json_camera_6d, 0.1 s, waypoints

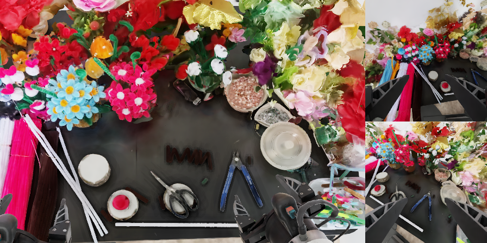R 136 127 924, -33 -47 82, 90 -43 12, 82. L -232 132 816, 9 -55 83, 99 10 -3, 81. Camera 1057, 0 -31 -95
{"right": {"position": [0.136, 0.127, 0.924], "rotation": [-0.295, -0.775, -0.559, 0.896, -0.428, 0.120], "gripper": 0.082}, "left": {"position": [-0.232, 0.132, 0.816], "rotation": [0.069, -0.831, -0.551, 0.994, 0.105, -0.034], "gripper": 0.081}}

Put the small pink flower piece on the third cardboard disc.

{"done": true}
